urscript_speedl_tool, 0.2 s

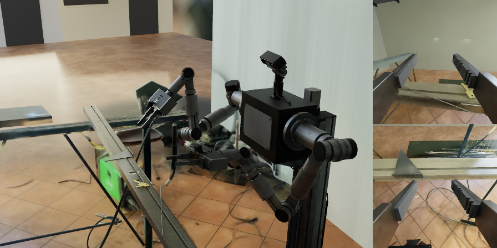R -197 661 1810, -67 69 -27, -37 1 93, 48. L -42 631 1360, -85 -14 -50, -51 4 86, 54. Base. Head -8 36. Camera 1840, 0 34 94, 100 0 0

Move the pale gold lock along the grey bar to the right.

speedl(in_tool([0.000, 0.000, 0.000, 0.00, 0.00, 0.00]), a=5) # right
rq_move(128) # right
speedl(in_tool([0.029, -0.049, -0.016, -0.07, -0.10, 0.01]), a=5) # left
rq_move(105) # left
set_base([0.000, 0.000, 0.00])
set_head([0.00, 0.00])
